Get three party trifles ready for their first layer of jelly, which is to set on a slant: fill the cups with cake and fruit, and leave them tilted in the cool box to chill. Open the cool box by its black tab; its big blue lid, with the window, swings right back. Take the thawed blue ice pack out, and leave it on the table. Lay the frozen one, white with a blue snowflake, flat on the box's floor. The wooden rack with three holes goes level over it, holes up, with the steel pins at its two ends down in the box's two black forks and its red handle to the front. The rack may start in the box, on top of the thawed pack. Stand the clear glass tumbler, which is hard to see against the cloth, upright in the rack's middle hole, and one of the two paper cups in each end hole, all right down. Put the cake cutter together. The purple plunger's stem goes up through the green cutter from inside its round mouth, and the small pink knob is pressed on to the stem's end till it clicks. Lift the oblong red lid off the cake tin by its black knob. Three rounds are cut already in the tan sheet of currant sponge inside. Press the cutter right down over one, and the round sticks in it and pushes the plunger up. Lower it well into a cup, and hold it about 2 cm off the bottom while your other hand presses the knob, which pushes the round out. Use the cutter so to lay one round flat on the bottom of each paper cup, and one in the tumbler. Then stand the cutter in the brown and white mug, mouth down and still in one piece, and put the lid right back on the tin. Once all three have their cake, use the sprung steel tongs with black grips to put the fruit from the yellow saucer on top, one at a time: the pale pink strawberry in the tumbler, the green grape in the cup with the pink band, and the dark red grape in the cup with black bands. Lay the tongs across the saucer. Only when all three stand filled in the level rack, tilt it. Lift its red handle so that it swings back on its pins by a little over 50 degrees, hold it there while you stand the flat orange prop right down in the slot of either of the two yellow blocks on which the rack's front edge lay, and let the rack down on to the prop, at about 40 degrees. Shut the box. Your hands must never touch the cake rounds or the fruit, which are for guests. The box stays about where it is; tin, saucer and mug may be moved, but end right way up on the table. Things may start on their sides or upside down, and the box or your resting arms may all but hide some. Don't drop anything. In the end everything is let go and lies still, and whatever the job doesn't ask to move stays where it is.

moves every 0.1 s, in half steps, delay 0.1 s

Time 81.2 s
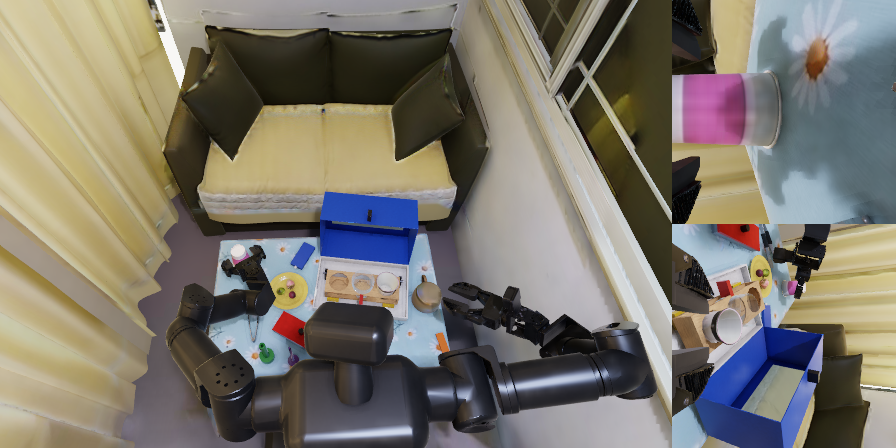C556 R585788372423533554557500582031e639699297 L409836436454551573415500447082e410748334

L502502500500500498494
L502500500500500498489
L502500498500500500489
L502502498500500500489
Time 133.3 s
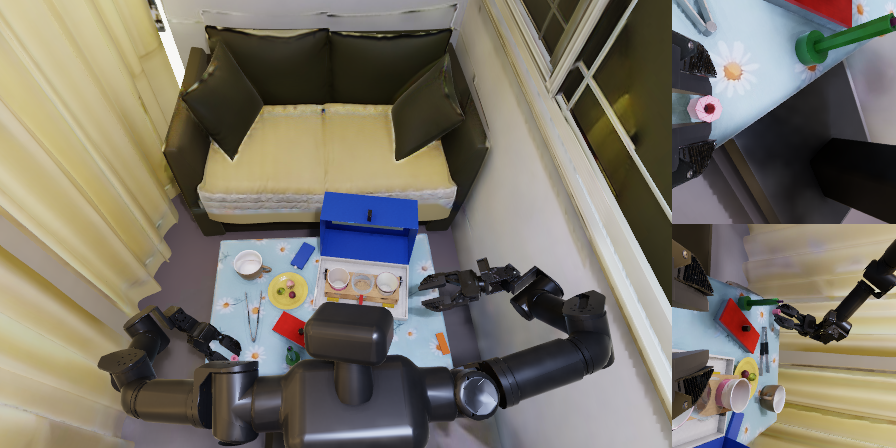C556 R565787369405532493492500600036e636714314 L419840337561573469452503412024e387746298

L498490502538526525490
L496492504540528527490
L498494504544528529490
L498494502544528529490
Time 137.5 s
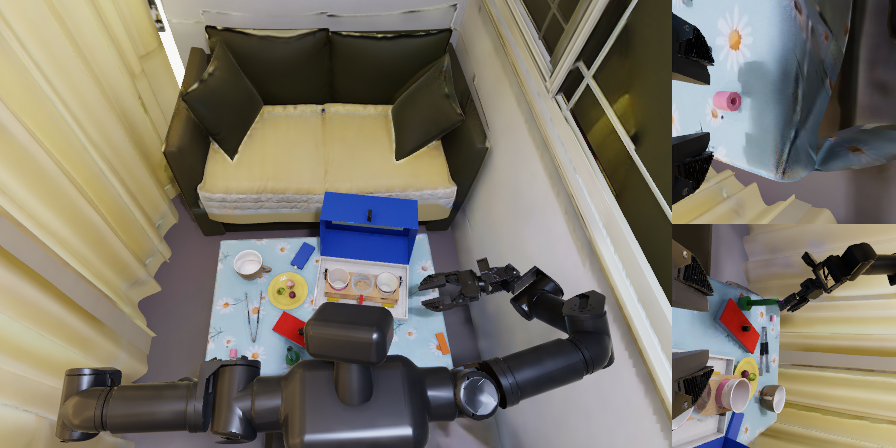C556 R565787369405532493492500600036e636714314 L414834336479587545402483488044e376717283

L506488530470490506500
L504490528468490504500
L504490534466490500500
L502490534464490495500
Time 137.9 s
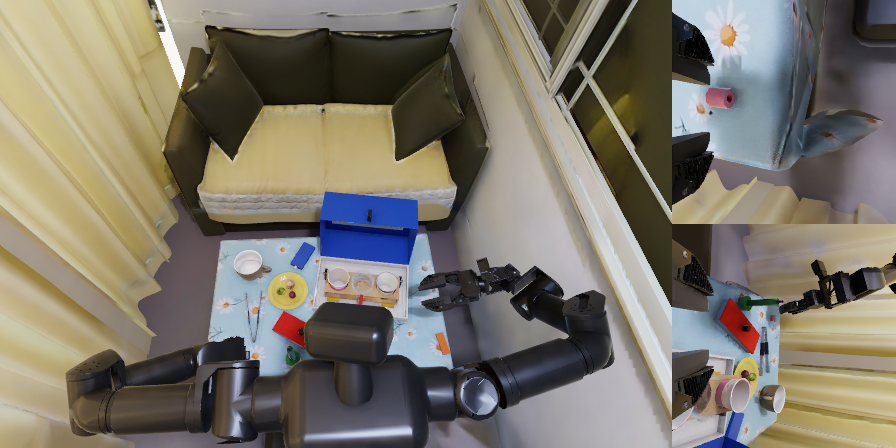C556 R565787369405532493492500600036e636714314 L415834338473594519404476486044e377723287

L501490538463492489500
L499494536461494487500
L499496536465498484500
L502498534467498480500
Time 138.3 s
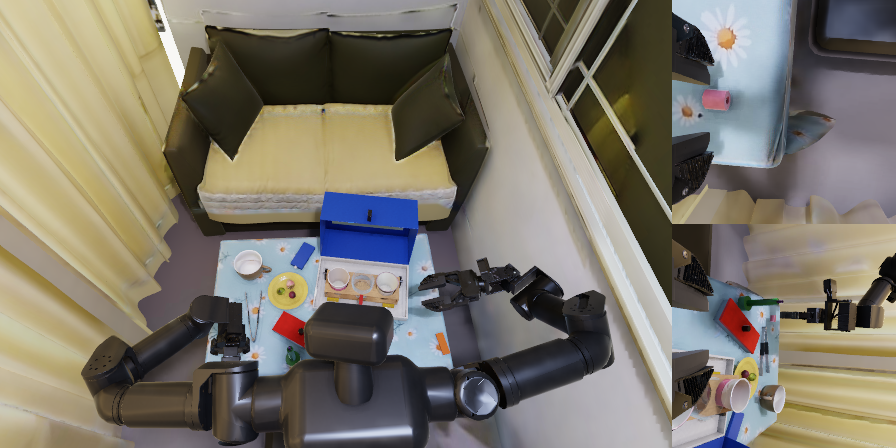C556 R565787369405532493492500600036e636714314 L415833341480597489403479489044e381735296

L500498532470500476500e534548557
L502502528474504472500
L500502524482504477500
L499500520487504481500
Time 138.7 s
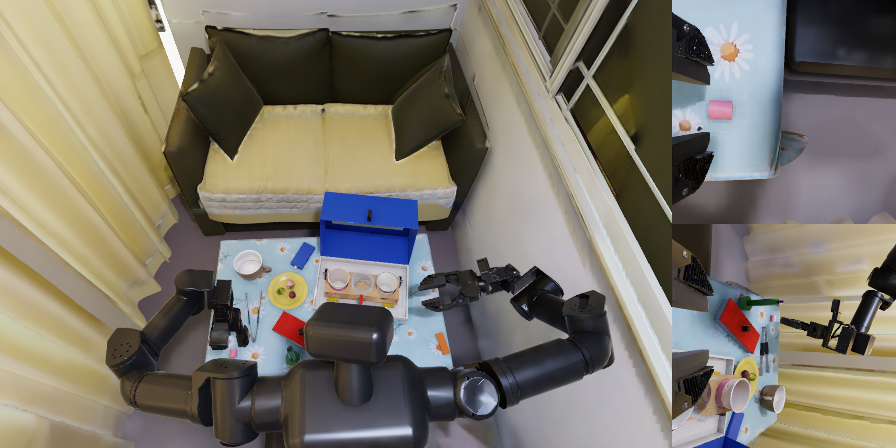C556 R565787369405532493492500600036e636714314 L415833346498595468400496495044e388744307

L499500512493502489500
L500500506
hold
hold
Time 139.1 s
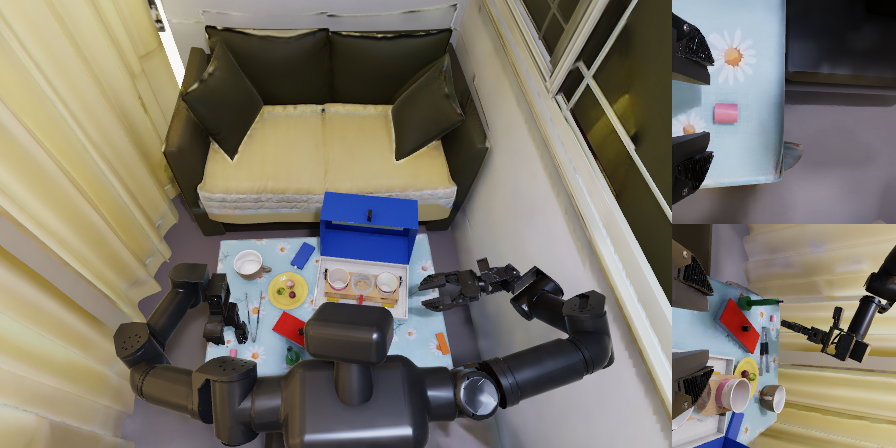C556 R565787369405532493492500600036e636714314 L415833348502593465400501496044e391746311

hold
L496522496
L492544493
L493556483
L497558480
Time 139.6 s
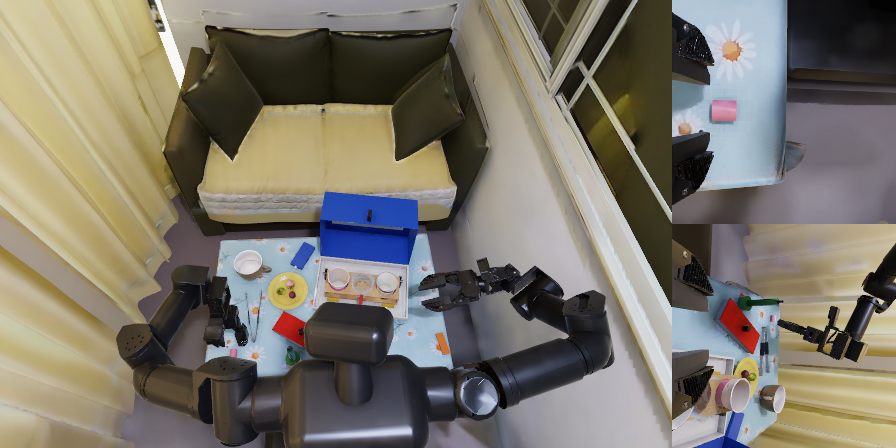C556 R565787369405532493492500600036e636714314 L414840347502594465400500496044e392748311

L499546482
L499534486e502504500
L498516494500500502464e498494502
L494504498500502504464
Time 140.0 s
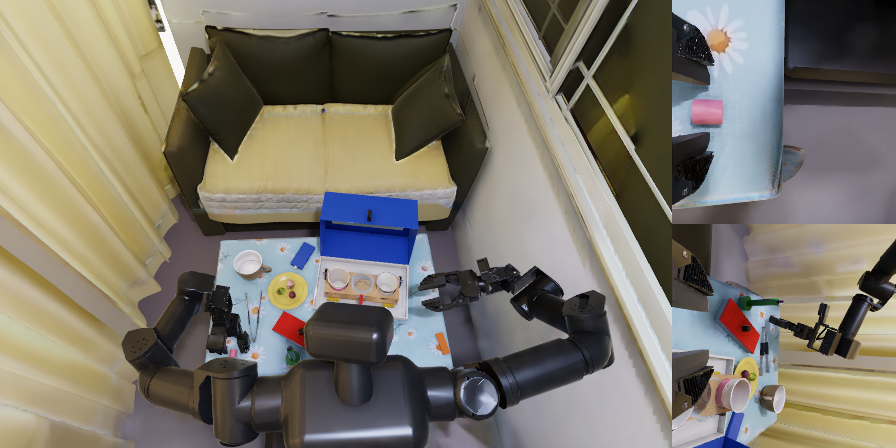C556 R565787369405532493492500600036e636714314 L414847344502593464400500496038e394751311

L500500502500500500472
L500500500500500500487
L498500500500500500487
L500500500500500500487
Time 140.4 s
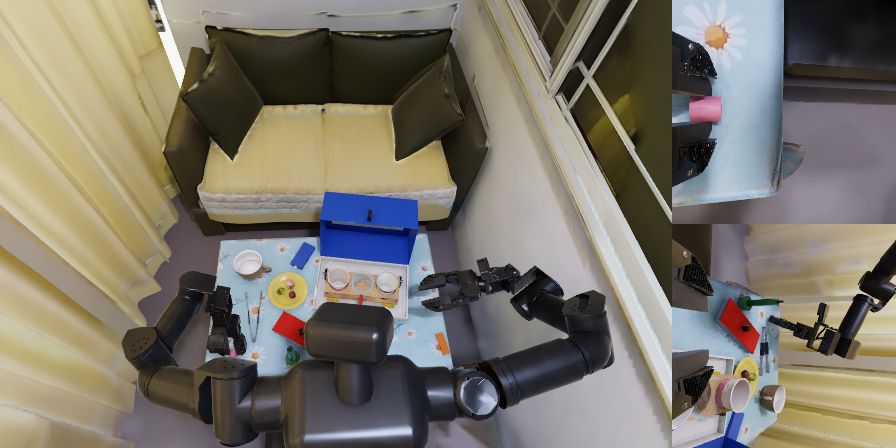C556 R565787369405532493492500600036e636714314 L415847344501593464400500496023e393749310

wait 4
L498474500
L498448500
L508430503510506495490
L520426501519510491490
L532428498527514486490
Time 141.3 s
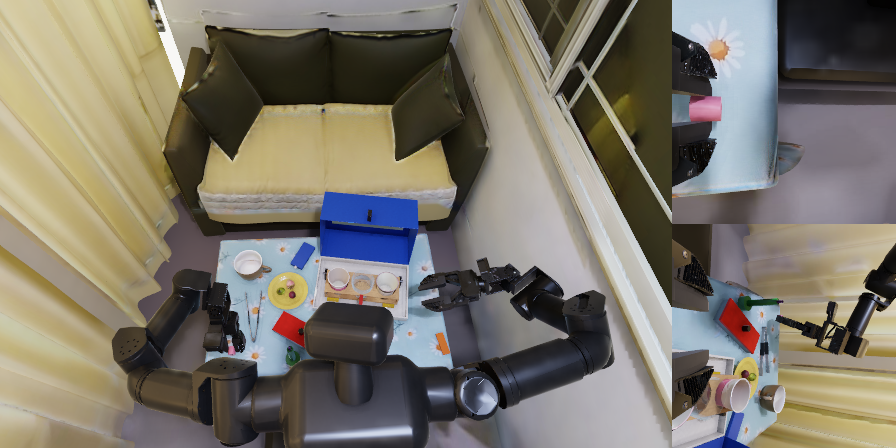C556 R565787369405532493492500600036e636714314 L416837344503595468400502498023e388744307

L540434495531518484490
L536442495533520484490
L534450494531518486490
L530456494531518488490
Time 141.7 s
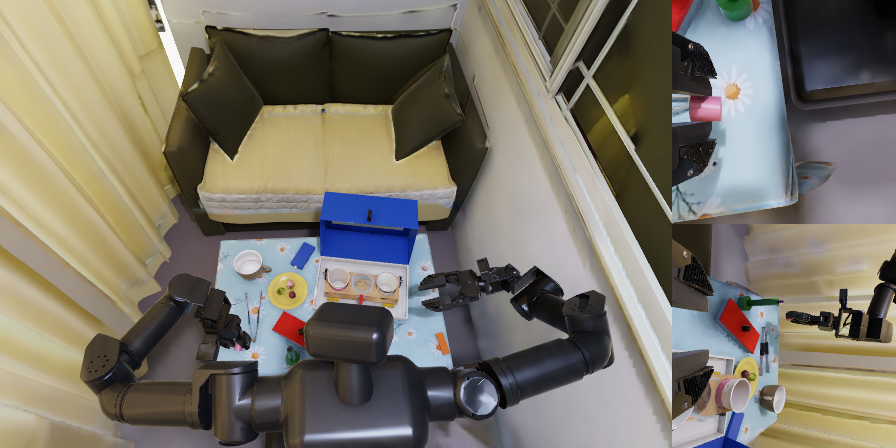C556 R565787369405532493492500600036e636714314 L424825344512599489402514512023e380731296

L533458492529518486490
L531460492529518486490
L533464492529518488490
L537466487531520486490
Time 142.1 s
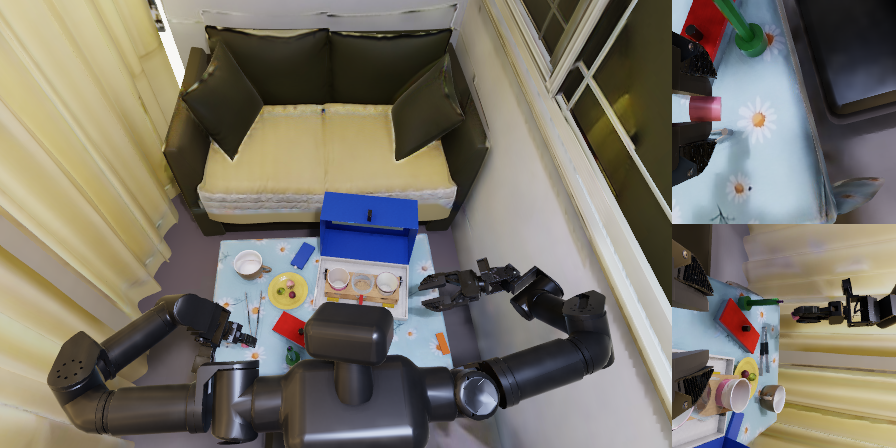C556 R565787369405532493492500600036e636714314 L432815345524596511406520529023e377708286

L543466483533522482490
L543468483535522482490
L547472485535522480490
L549476485535522480490
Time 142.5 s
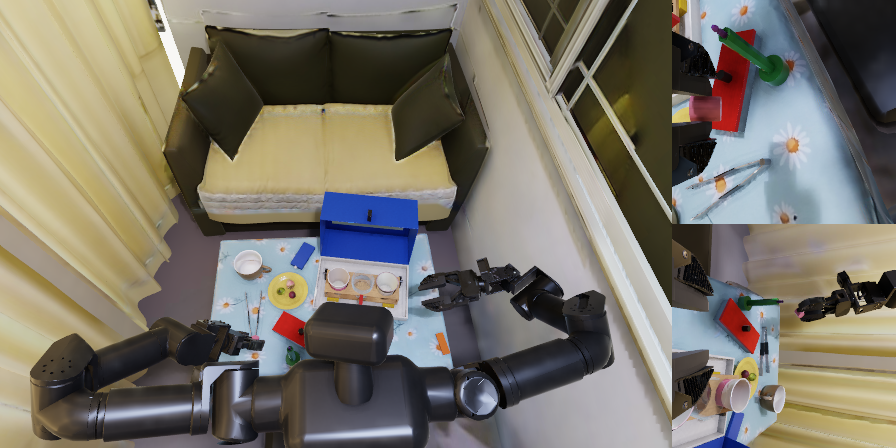C556 R565787369405532493492500600036e636714314 L442809344540586530416522549023e379692280

L547480485535522480490
L549486483538522479490
L549492483538522479490
L551500482538522479490
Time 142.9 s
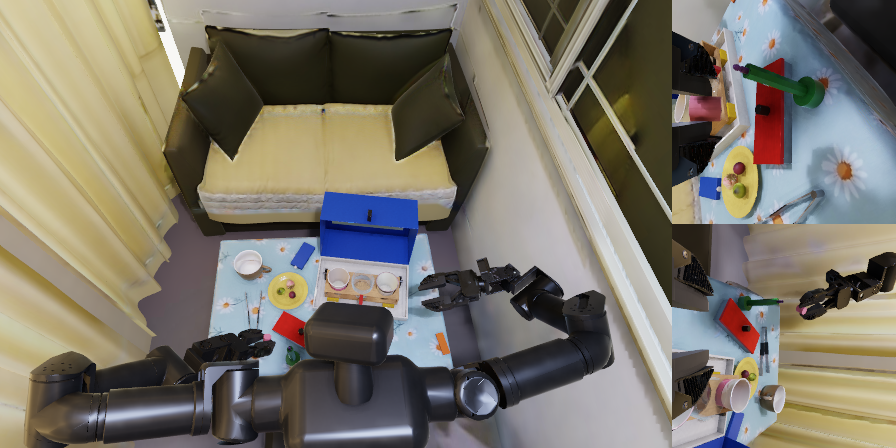C556 R565787369405532493492500600036e636714314 L451804343555571544427517566023e379692277

L555502484540524477490
L551512484538524477490
L547518485536522478490
L535520488527516484490
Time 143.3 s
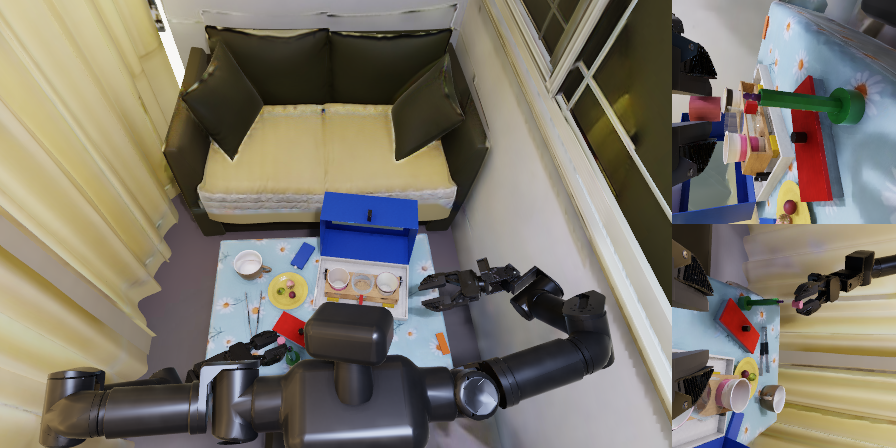C556 R565787369405532493492500600036e636714314 L463805342575543550443504582023e377708280

L529516492519512489490
L512510495510506495490
L504504496
L500504498
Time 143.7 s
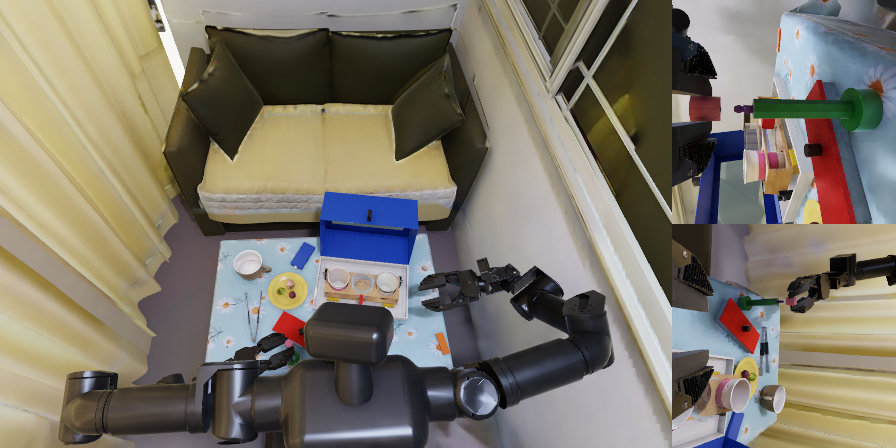C556 R565787369405532493492500600036e636714314 L466806341579535550447500585023e377718281

hold
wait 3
L498506498498500502490
L498510498
L498510500500500504490
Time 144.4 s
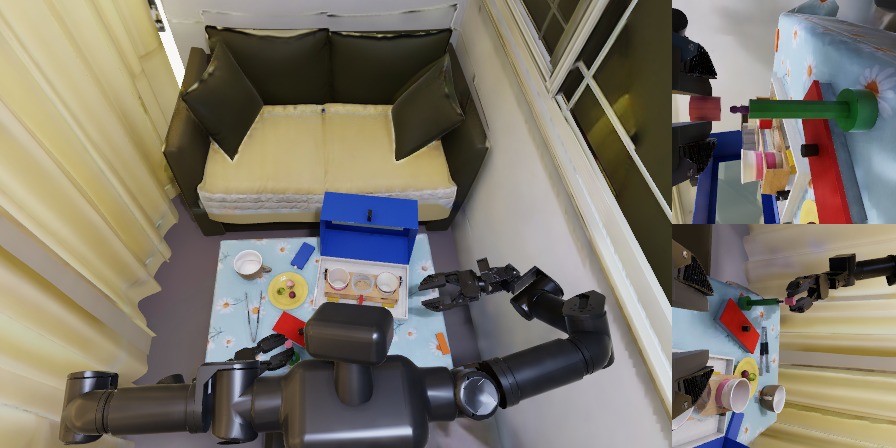C556 R565787369405532493492500600036e636714314 L466808341579536550447500585023e377719281

L500508500
hold
hold
hold
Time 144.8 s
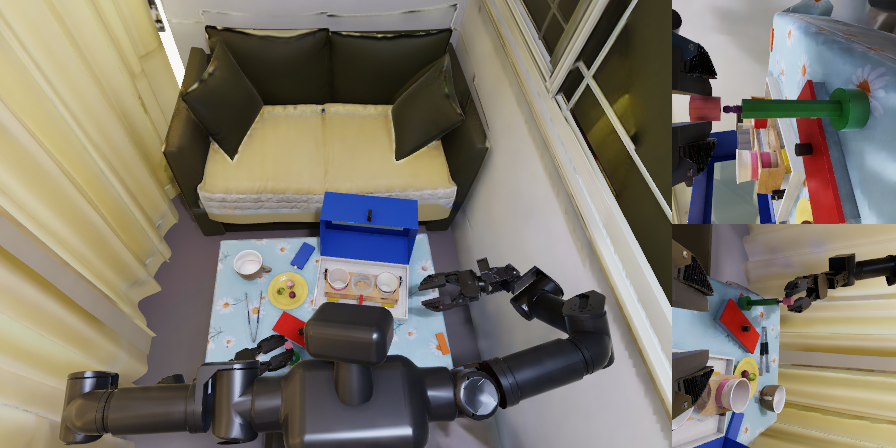C556 R565787369405532493492500600036e636714314 L466809340579537550447499585023e377719282

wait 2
L502500502
L502502502
L500506502
L498510502
L498512500
L498510500
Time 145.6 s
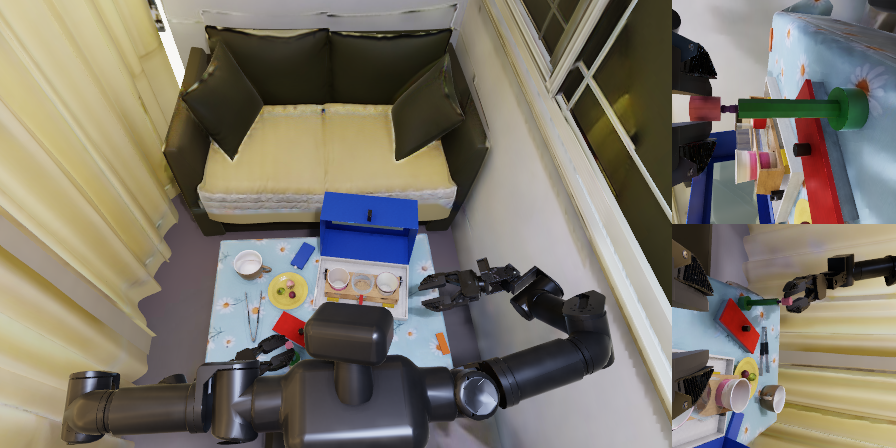C556 R565787369405532493492500600036e636714314 L466810341579537550447499585023e377721282

L498512500
L498514498
L500514498
L498514498
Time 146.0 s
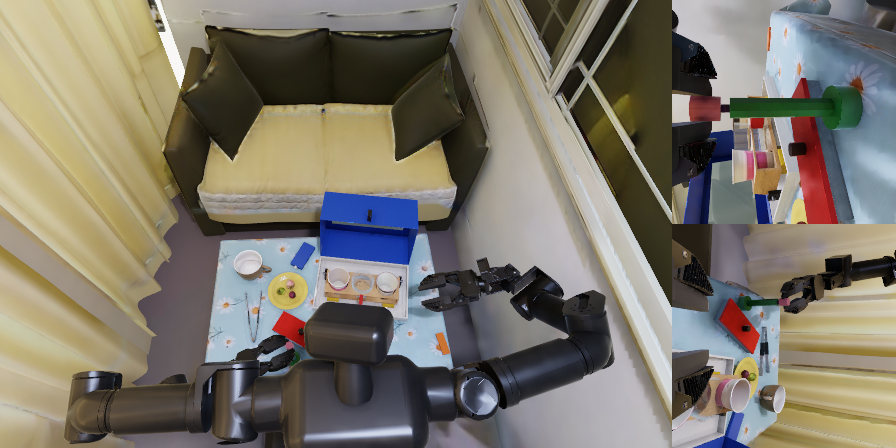C556 R565787369405532493492500600036e636714314 L466812341579537550447499585023e377722282

L496516498
L494516496
L496512494
L498506496
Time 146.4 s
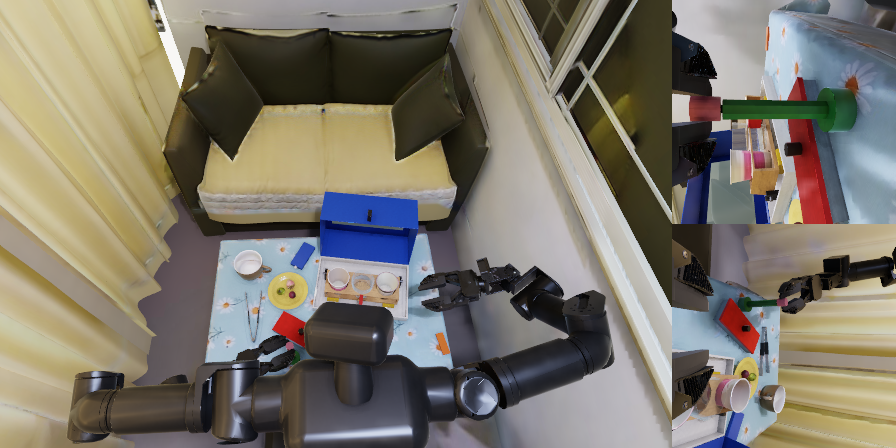C556 R565787369405532493492500600036e636714314 L466813341579536550447499585023e377724283

L498506496
L496506496
L496506496
L496506496
L496506496
L496506496
L498506496
L498504496
L498498498
L498492498
L500486500
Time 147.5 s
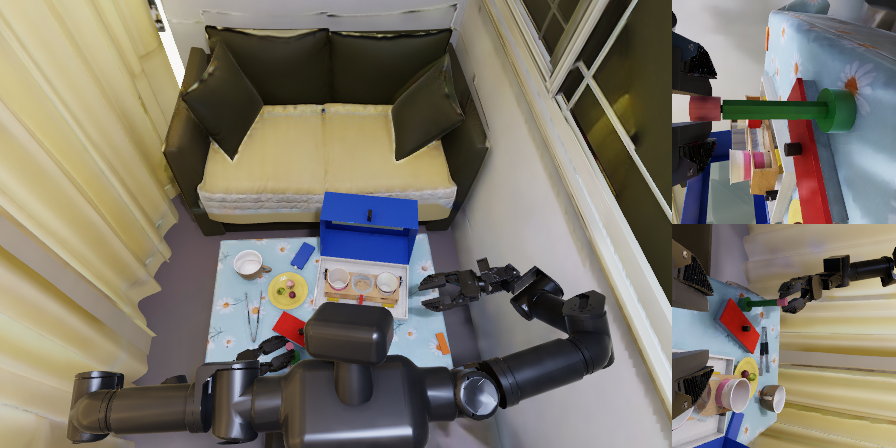C556 R565787369405532493492500600036e636714314 L466813341578537550447499585023e377723282

L504480504502500498490
L504482504
L504488506
L504492506
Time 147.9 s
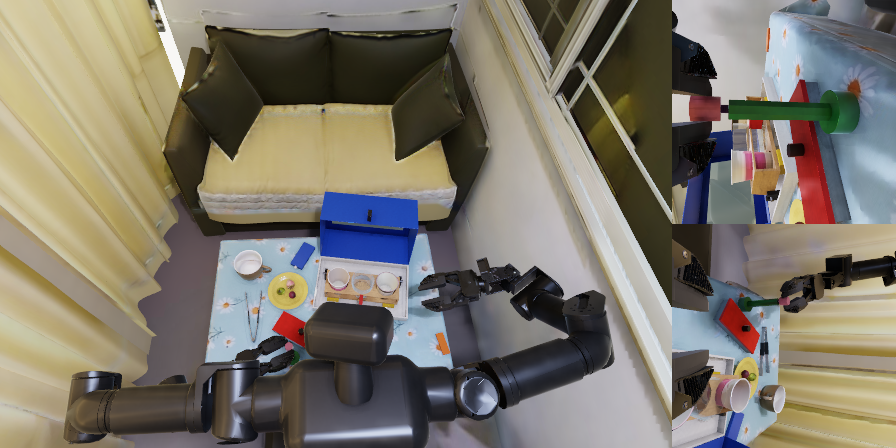C556 R565787369405532493492500600036e636714314 L466812340578537549447499585023e377722282

L504492506
L502492506
L502492506
L502492504
L502494504
L502494504
L502494504
L502488504
L502484504
L502488504
L502494504
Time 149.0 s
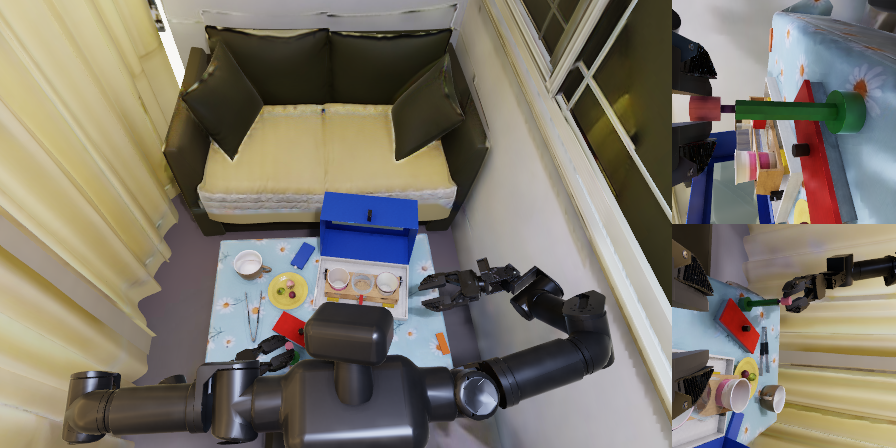C556 R565787369405532493492500600036e636714314 L466810341579537550447499585023e377721282

L500496504
L500496504
L500498504
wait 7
L500508500
L500516500
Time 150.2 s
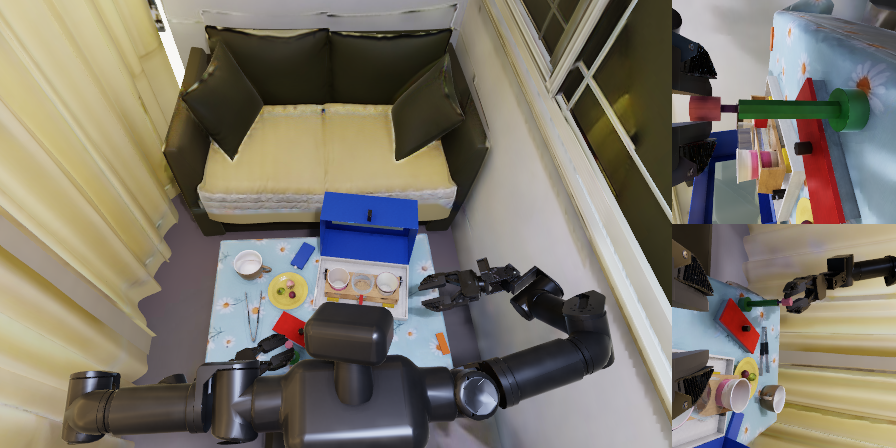C556 R565787369405532493492500600036e636714314 L466810341579536550447499585023e377721282

L500518498
L500518496
L498512496500500500516
L498508494500500500516
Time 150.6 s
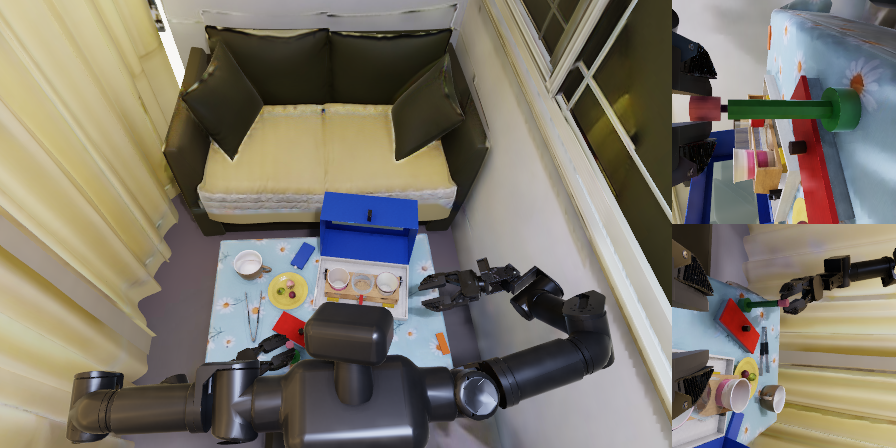C556 R565787369405532493492500600036e636714314 L467812342579536550447498585023e377723283

L498504494498500500513
L498504494498500502506
L498504496
L500502496
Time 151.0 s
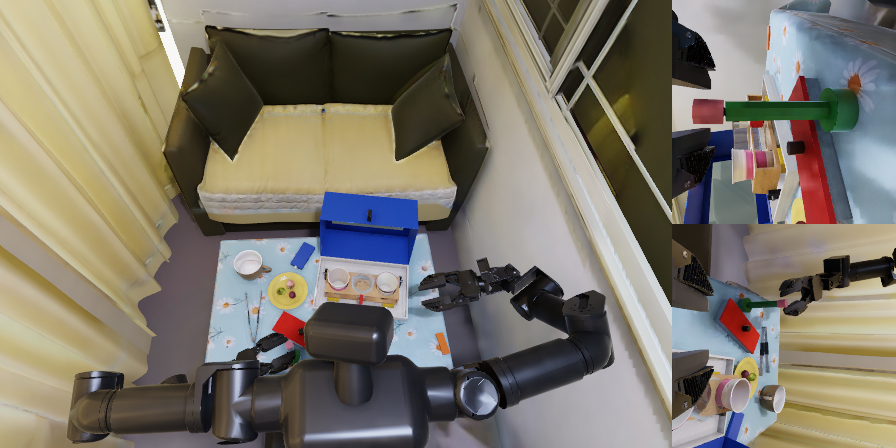C556 R565787369405532493492500600036e636714314 L466813342579536550447498585037e377723282

L500502496
L498502496
L481484485
L464464473
L454452469492494501500
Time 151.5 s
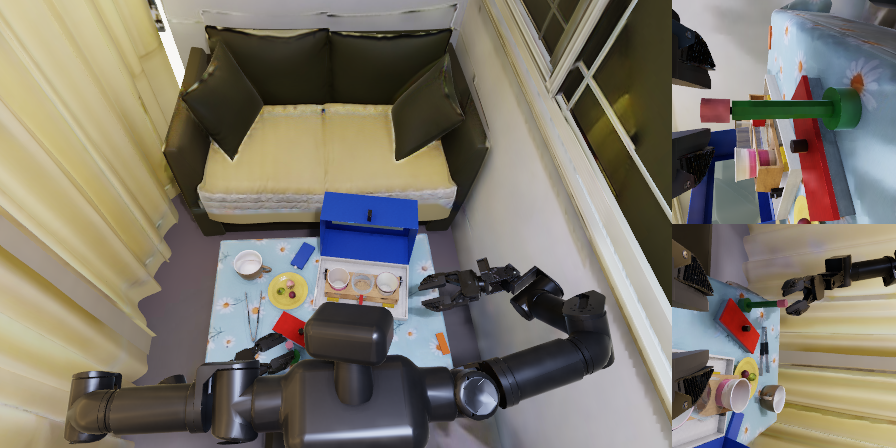C556 R565787369405532493492500600036e636714314 L463809340579536550447498585037e377718281

L456446471486490503500
L480460493475480508500
L503476512467470514500
L520482523463466513500
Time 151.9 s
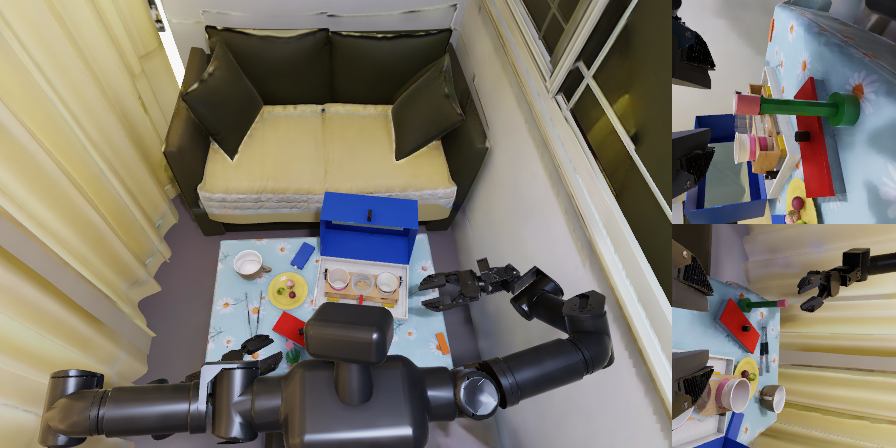C556 R565787369405532493492500600036e636714314 L458802338571546554437506578037e377704278

L522488528463466513500
L522494528465468512500
L522496528469470510500
L518500525473474510500
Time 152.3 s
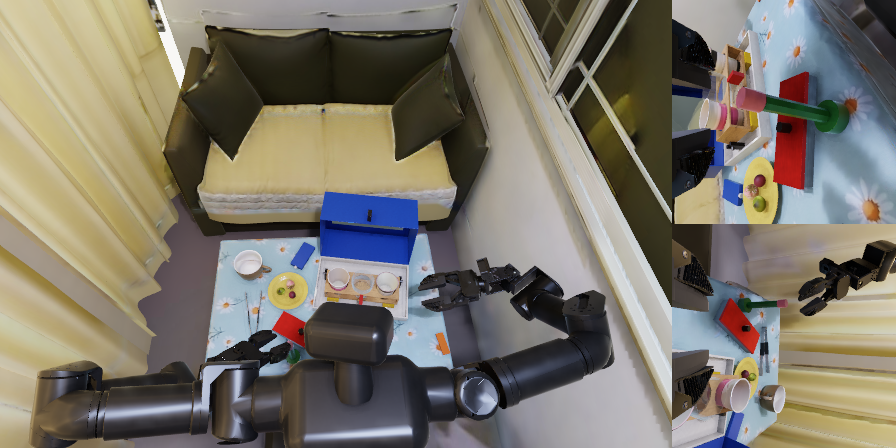C556 R565787369405532493492500600036e636714314 L460802343549570553417518553037e378698279

L520500525475476508500e492542528
L518506525475476508500
L520510523473478508500
L520514525473476510500
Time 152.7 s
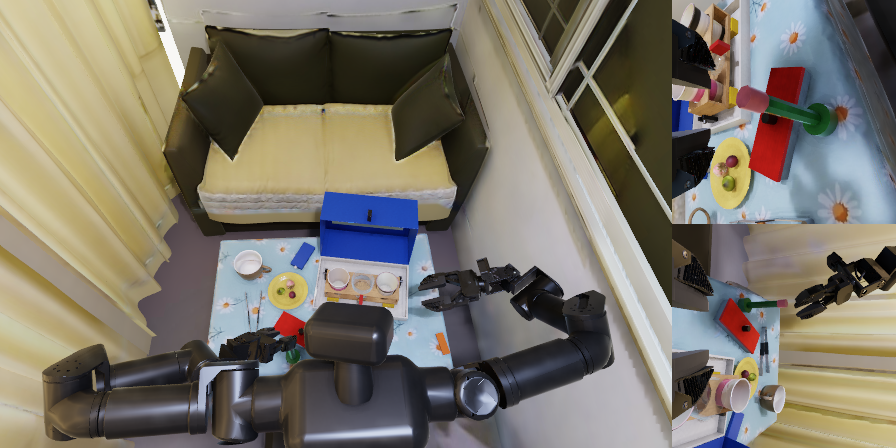C556 R565787369405532493492500600036e636714314 L463804346536581546409520535037e377707284

L518514533473474510500
L522522532471472508500
L520528535469468510500
L522540534465466512500
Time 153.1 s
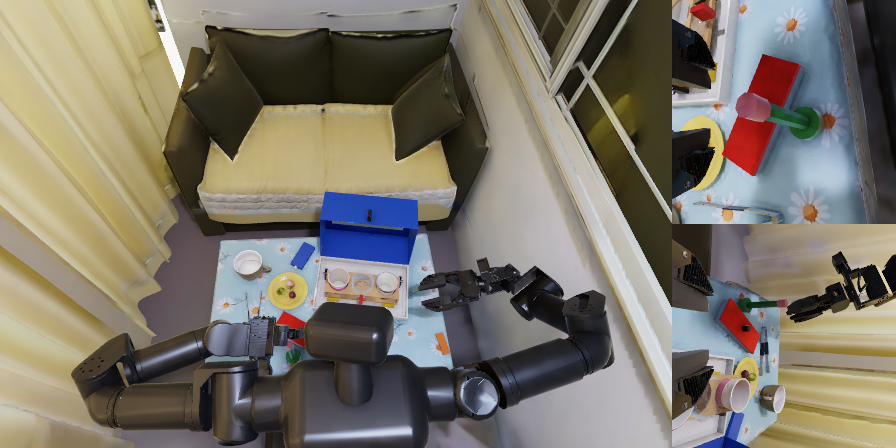C556 R565787369405532493492500600036e636714314 L466810352518593531402516508037e382734296

L524546534463464511500
L526556530463466511500
L522562528463466511500
L517552519471474510500
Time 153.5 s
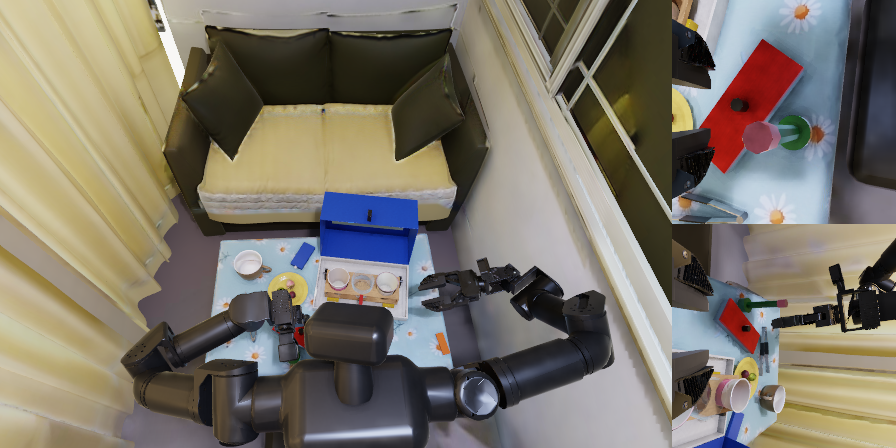C556 R565787369405532493492500600036e636714314 L470820358504600508402506480037e394753308

L511540515479482507500
L506522506488490503500
L500510502496496502500e503496512
L498504498e497492508
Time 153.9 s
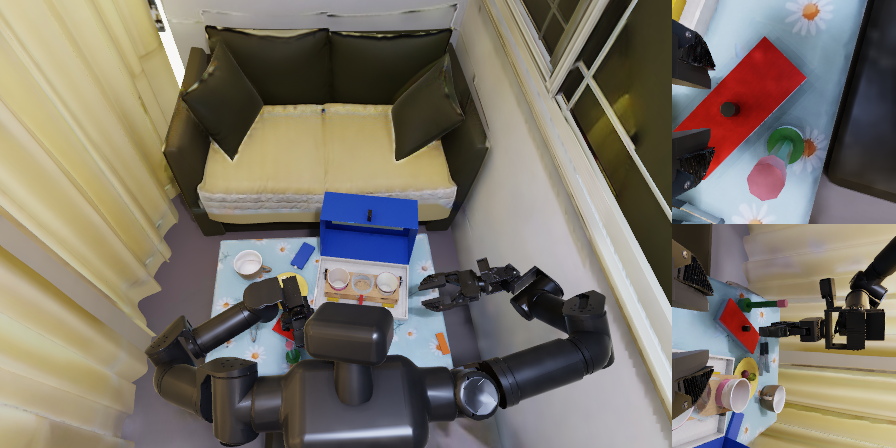C556 R565787369405532493492500600036e636714314 L472824360501600499404501472037e401758314

L496502498
hold
hold
L498502496
L498502496
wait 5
L500524500
L500548500
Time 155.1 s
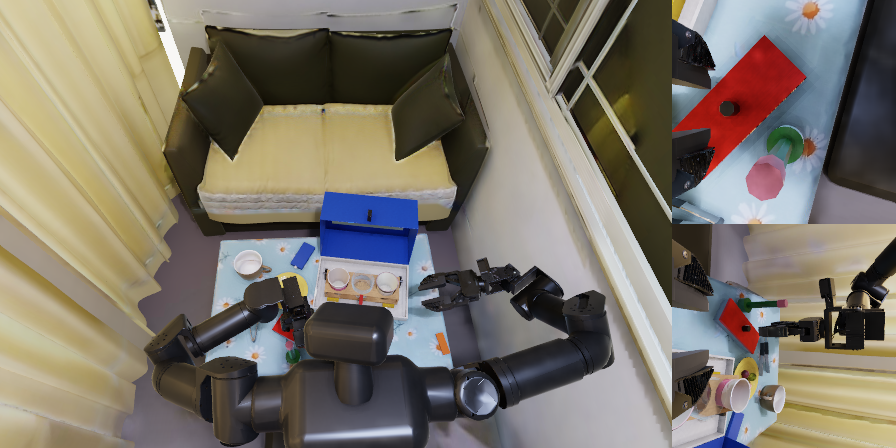C556 R565787369405532493492500600036e636714314 L471826360501600500404501472037e401758314

L500564496
L500566496
L498552496e508504507
L498538496e504500506
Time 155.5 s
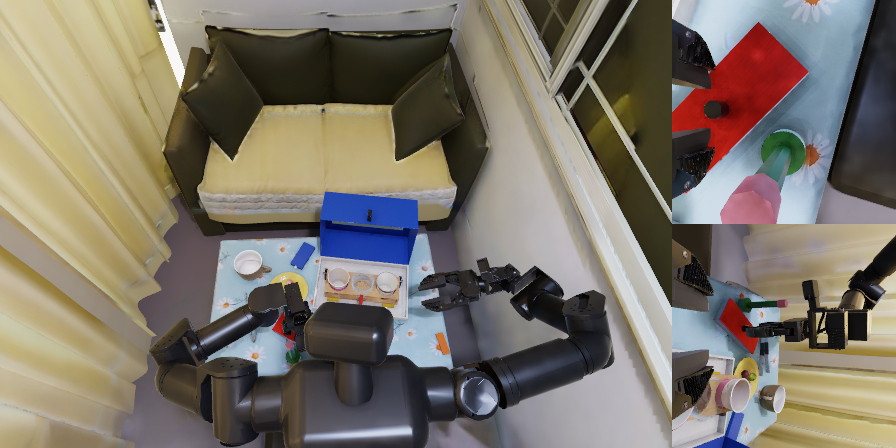C556 R565787369405532493492500600036e636714314 L472838359501600499404501472037e403760314

L498518502500498502469
L498506502500498502469
L500500502500500500476
L500502502500500500489
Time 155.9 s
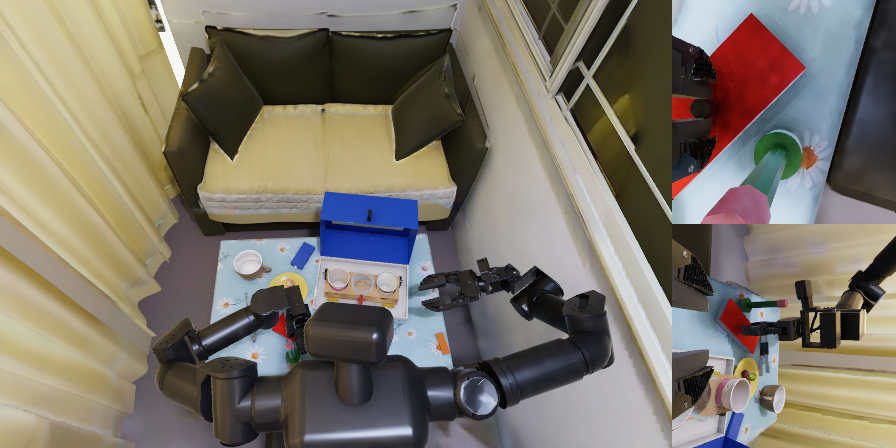C556 R565787369405532493492500600036e636714314 L471840359501600499404500471018e403760314

L500502502500500500489
L498502502500500500489
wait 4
L500472500
L500444500
L530420502
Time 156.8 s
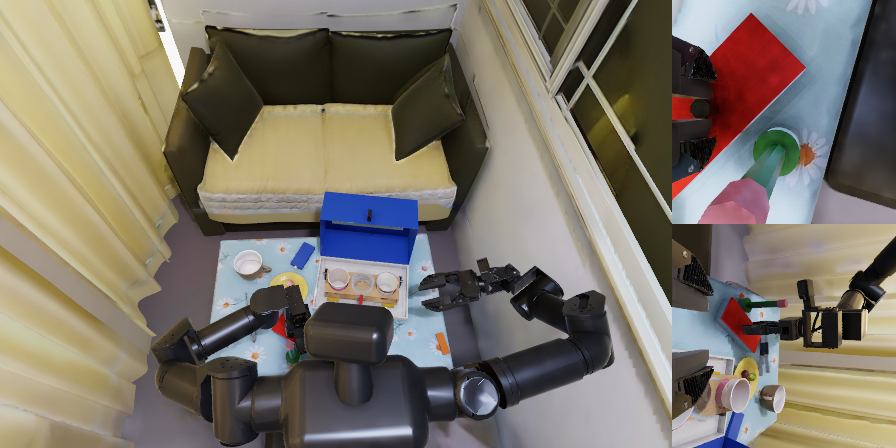C556 R565787369405532493492500600036e636714314 L471835358500600498404500472018e404760315

L558414502
L601426495
L621442490e574516565
L635474485e591516569
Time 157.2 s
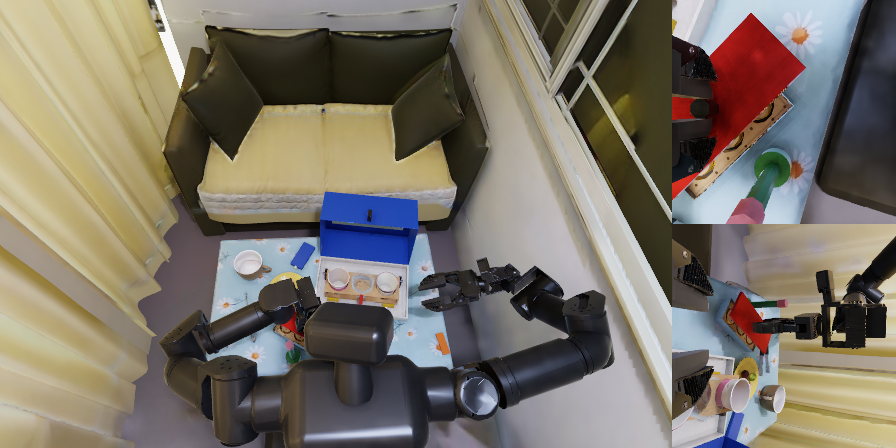C556 R565787369405532493492500600036e636714314 L484823358500600498404500470018e410761320

L633496485
L630528483500500502490
L626548483e608514538
L603564485e588502532
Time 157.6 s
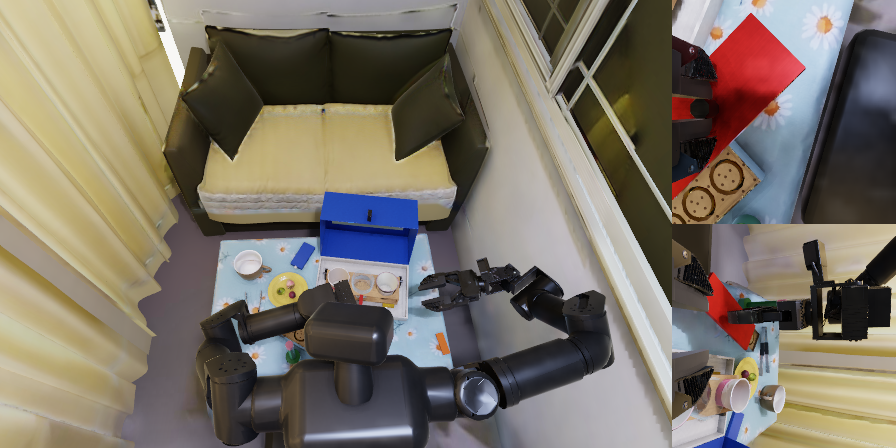C556 R565787369405532493492500600036e636714314 L514826354501600498405500470018e431766330

L581568492
L546570495
L525570494
L506560494e512498503
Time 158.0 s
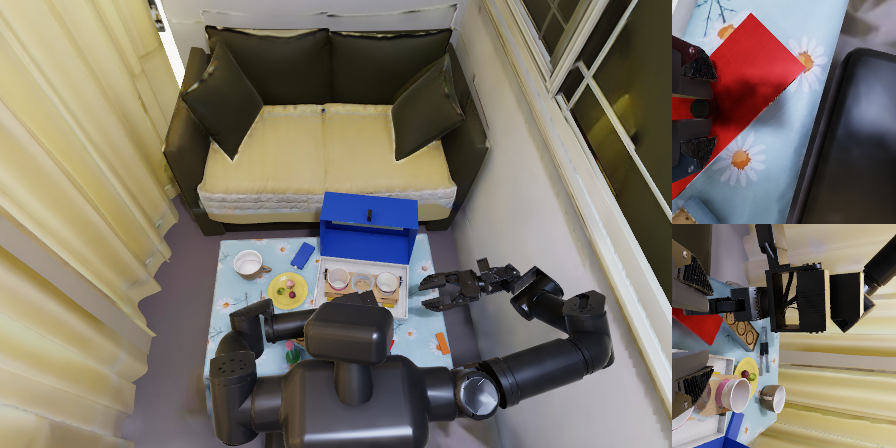C556 R565787369405532493492500600036e636714314 L525839353500600499404500470018e443767333

L502546494e505494508
L500520502
L500506502
L500502502
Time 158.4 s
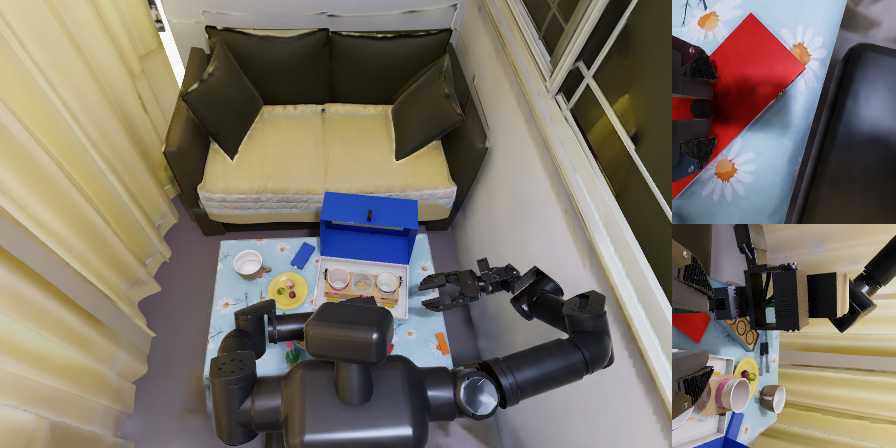C556 R565787369405532493492500600036e636714314 L525845353500600499404500471018e444767333

L498500502
L498500500500500500514
L498500500500500500514
L500500500500500500512
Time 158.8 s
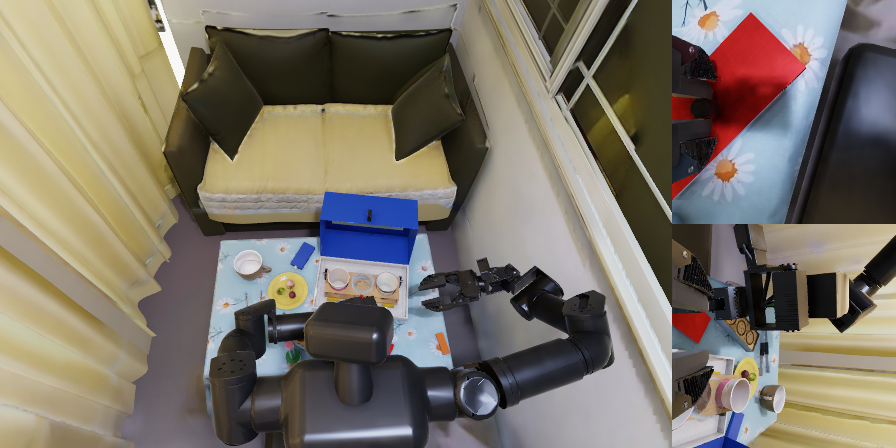C556 R565787369405532493492500600036e636714314 L525845353500600499404500471025e444767333

L502500500500500500506
hold
hold
hold
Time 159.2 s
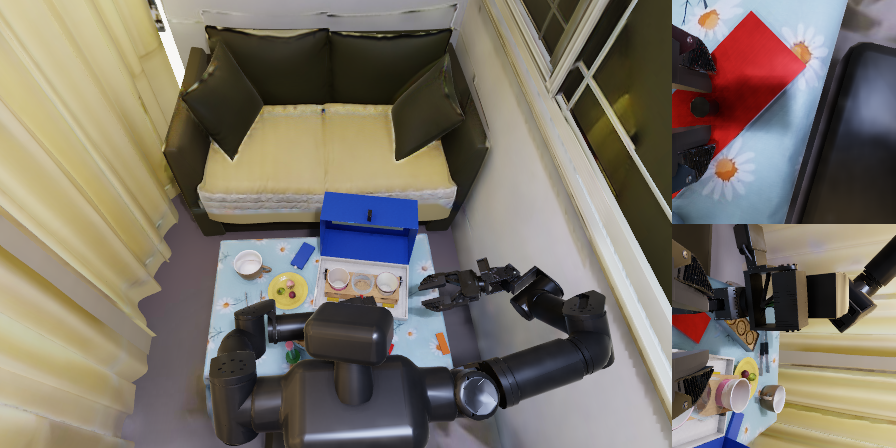C556 R565787369405532493492500600036e636714314 L525845353500600499404500471031e444767333

hold
L500472500
L500444500
L493418514498498496511
L482408525494494494511
L444422548483486487509e426450529
